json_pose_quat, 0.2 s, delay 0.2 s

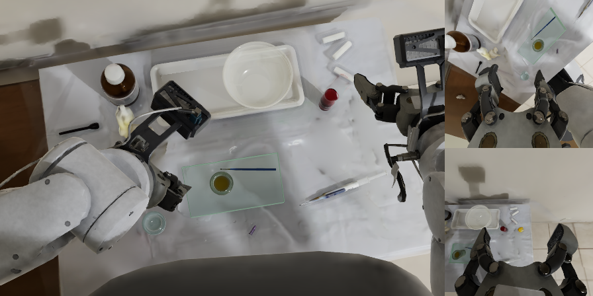R 460 -243 184, 82 12 -56, 14 -99 0, 121. L 336 83 140, 26 -21 -94, -68 -73 -2, 69. Camera 184 5 997, 21 -1 -98, -3 -100 0
{"right": {"position": [0.460, -0.243, 0.184], "rotation": [0.034, -0.881, -0.061, -0.467], "gripper": 0.121}, "left": {"position": [0.336, 0.083, 0.140], "rotation": [0.052, 0.918, -0.360, 0.160], "gripper": 0.069}}

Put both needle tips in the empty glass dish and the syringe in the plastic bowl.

{"left": {"position": [0.281, 0.004, 0.113], "rotation": [0.035, 0.916, -0.392, 0.079], "gripper": 0.039}}
